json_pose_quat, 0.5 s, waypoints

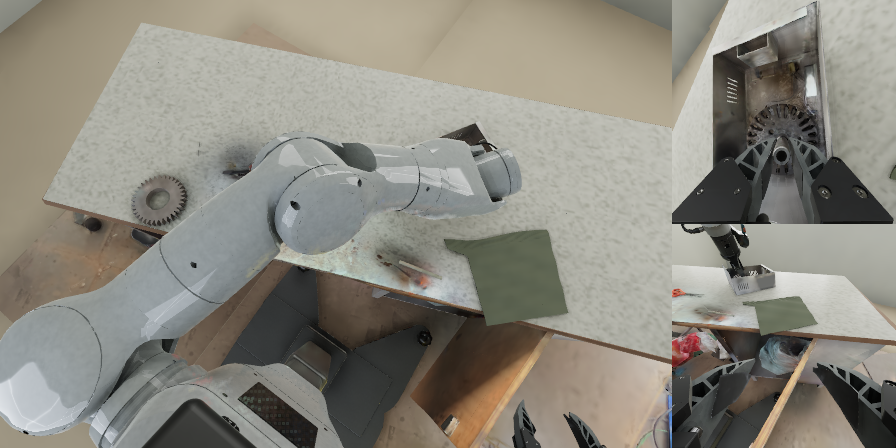R 260 -400 104, 74 32 -59, 42 -91 3, 79. L 592 -20 61, 41 13 -90, -54 -76 -36, 15. Camera 181 9 757, 23 17 -96, 58 -82 -1
{"right": {"position": [0.260, -0.400, 0.104], "rotation": [0.085, -0.869, -0.196, -0.446], "gripper": 0.079}, "left": {"position": [0.592, -0.020, 0.061], "rotation": [0.132, -0.922, 0.317, -0.176], "gripper": 0.015}}

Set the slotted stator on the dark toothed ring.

{"left": {"position": [0.597, -0.021, 0.104], "rotation": [0.133, -0.922, 0.317, -0.177], "gripper": 0.000}}
